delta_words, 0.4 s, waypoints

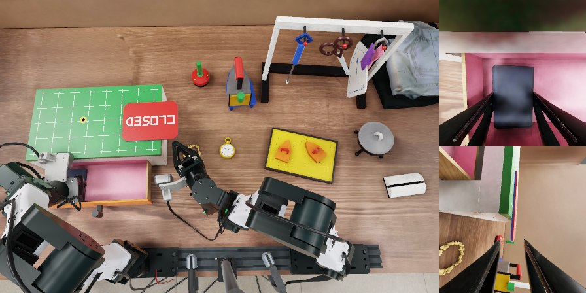R -114 788 259, -54 11 83, -6 -99 9, 35. L -412 866 176, -1 93 37, 100 0 4, 57. Camera 903, 0 95 32, 100 0 0

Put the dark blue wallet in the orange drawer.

R left 7 down 1 away 13 tipnear 1 close 1 L right 0 tipaway 0 open 13
